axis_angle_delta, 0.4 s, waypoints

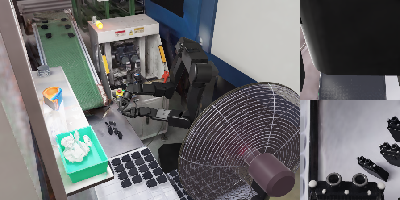R 503 40 113, 44 72 -55, 15 -66 -74, 73. L 482 52 97, 99 11 11, 15 -66 -73, 47. Camera 468 1565 1235, -9 -82 -56, -99 11 0

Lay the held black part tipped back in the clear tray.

right position: -0.2 -4.8 1.1; rotation: -0.89 -0.30 0.35 7.7; gripper: 7.4
left position: 0.0 13.0 1.1; rotation: -0.71 0.58 0.40 10.3; gripper: 3.7
